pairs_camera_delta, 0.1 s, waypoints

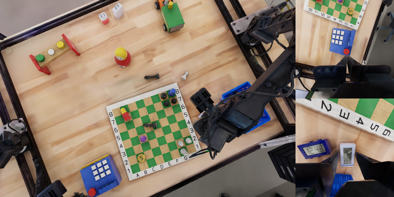R 219 59 687, 0 10 99, -62 -78 8, 43. L -183 294 535, 13 0 99, 63 77 -8, 0. Camera 704, 0 -11 -99

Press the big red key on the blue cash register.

R: position x=+0 y=+0 z=+0 rotation rx=+0.0 ry=-0.1 rz=-0.2 | L: position x=-1 y=+0 z=+0 rotation rx=+0.0 ry=+0.0 rz=+0.3
